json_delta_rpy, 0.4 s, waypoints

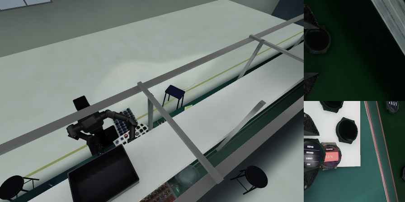R 231 -91 37, 56 -16 -81, -27 -96 0, 56. L 521 285 35, 28 -19 -94, -57 -82 0, 77. Camera 1167 133 2054, -53 34 -78, 54 84 0

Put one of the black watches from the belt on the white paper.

{"right": {"position": {"x": -2.2, "y": -0.5, "z": -1.0}, "rotation": {"roll": 0.1, "pitch": 0.5, "yaw": -0.1}, "grip": 0.45}, "left": {"position": {"x": 0.0, "y": 0.1, "z": -0.1}, "rotation": {"roll": 0.1, "pitch": 0.0, "yaw": 0.0}}}
